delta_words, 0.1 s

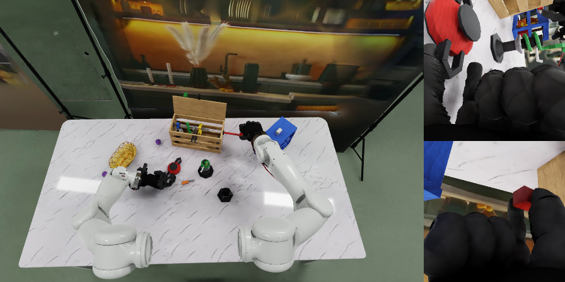R 159 1160 702, -63 76 12, -19 0 -98, 16, tips 4 -132 190, 6 -170 191, 10 -130 121, 20 -128 110, 29 -125 98. L -219 1270 526, 40 52 76, 91 -13 -39, 40, tips -49 130 184, -46 191 185, -16 137 116, -2 136 108, 9 134 100. Camera 1298, 0 87 50, 100 0 0

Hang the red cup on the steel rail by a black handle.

R right 0 close 16t500500500i500500500 L down 9 near 2 cw 1 tipleft 1 close 8t504504500i503497500
